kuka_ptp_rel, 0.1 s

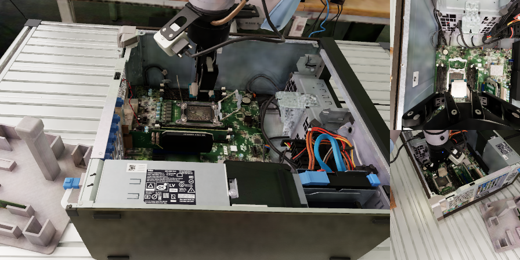R joints 57 -108 138 -121 -89 54, 333 -52 104, 0 0 -100, 100 6 0, 44. Camera 810 -105 492, -67 7 -73, 2 100 8

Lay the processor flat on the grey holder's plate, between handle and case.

PTP_REL {A1 0.01, A2 -0.44, A3 -0.61, A4 0.99, A5 0.00, A6 -0.77}
GRIP(33.6)
